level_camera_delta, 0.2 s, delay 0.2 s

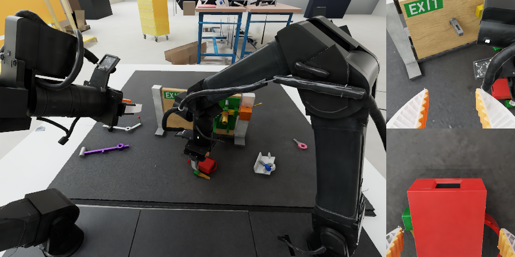R 28 445 367, 0 100 -2, 52 1 85, 67. L -146 222 349, 46 52 72, 84 0 -54, 32. Camera 487, 0 65 76, 100 0 0

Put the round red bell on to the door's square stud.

R499503500500500501499 L500500500500500500501
